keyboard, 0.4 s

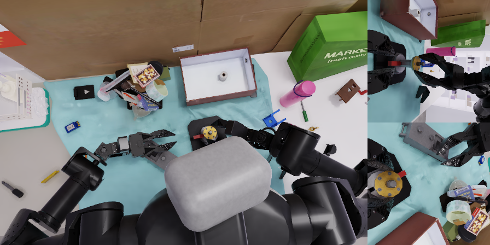R 101 1008 122, -64 74 21, 30 0 95, 50. L -40 997 98, 95 25 20, 21 0 -98, 21. Camera 1116, 0 99 16, 100 0 0

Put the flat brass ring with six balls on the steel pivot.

R> r1 z12
